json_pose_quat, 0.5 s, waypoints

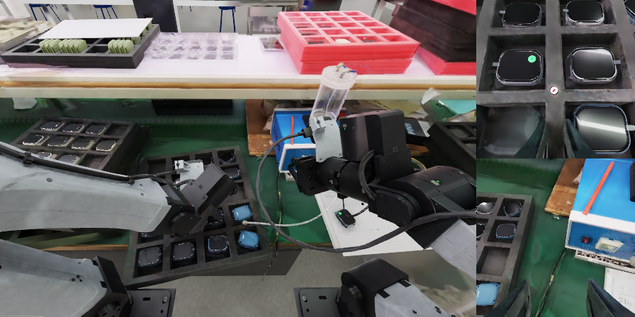R 241 -147 174, 74 25 -62, 31 -95 -1, 47. L 247 106 40, 69 15 -71, 19 -98 -2, 15. Camera -62 2 516, 69 -2 -72, -1 -100 1
{"right": {"position": [0.241, -0.147, 0.174], "rotation": [0.072, -0.889, -0.142, -0.429], "gripper": 0.047}, "left": {"position": [0.247, 0.106, 0.040], "rotation": [0.045, -0.921, -0.086, -0.378], "gripper": 0.015}}

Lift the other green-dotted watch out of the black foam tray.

{"right": {"position": [0.240, -0.147, 0.172], "rotation": [0.072, -0.891, -0.143, -0.426]}, "left": {"position": [0.250, 0.106, 0.042], "rotation": [0.048, -0.918, -0.089, -0.383], "gripper": 0.030}}
